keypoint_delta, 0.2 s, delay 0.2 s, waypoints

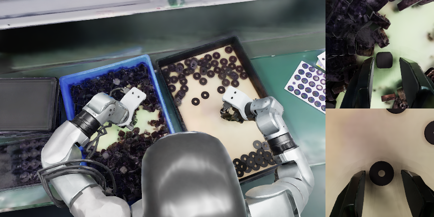R 219 744 262, -42 87 27, 56 1 83, 40. L -100 739 230, 14 97 18, 82 -1 -58, 29. Camera 756, 1 94 34, 100 -1 0

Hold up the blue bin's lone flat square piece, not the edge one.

R498500501503500502497500494 L501500501502500496494500500
